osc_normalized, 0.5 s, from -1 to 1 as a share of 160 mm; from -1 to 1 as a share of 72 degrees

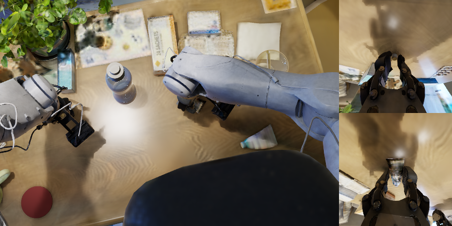R 374 -92 12, -11 -11 -99, -69 72 -1, 37. L 417 290 17, 0 0 -100, -50 86 0, 14. Camera 187 20 1059, 16 -4 -99, -22 -97 0

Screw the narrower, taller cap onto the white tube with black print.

[0.007, 0.001, 0.008, 0.000, 0.001, -0.001, 0.51, 0.000, 0.000, 0.000, 0.000, 0.000, 0.000, 0.88]
